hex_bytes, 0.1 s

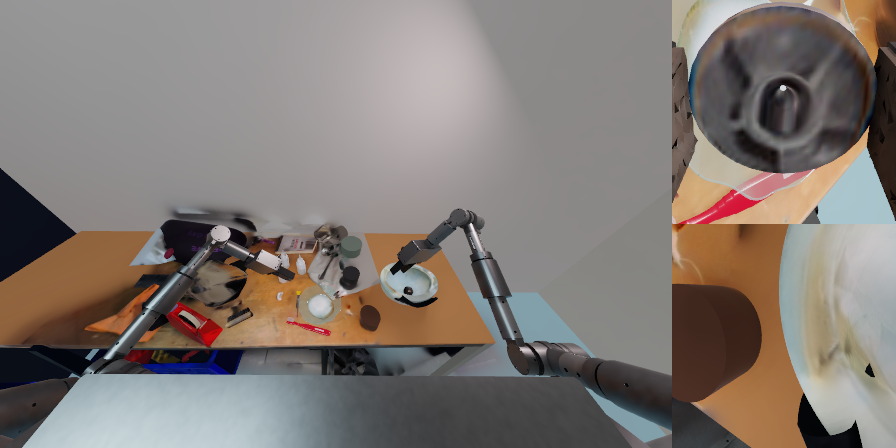R 257 616 464, -43 90 0, 81 39 43, 56. L -186 651 457, 74 68 0, 63 -68 -37, 38. Base. Camera 832, 1 64 77, 100 -1 0

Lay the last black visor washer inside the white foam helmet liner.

84A71E85C9168B06A647E81B9198896B9868745B10800800800
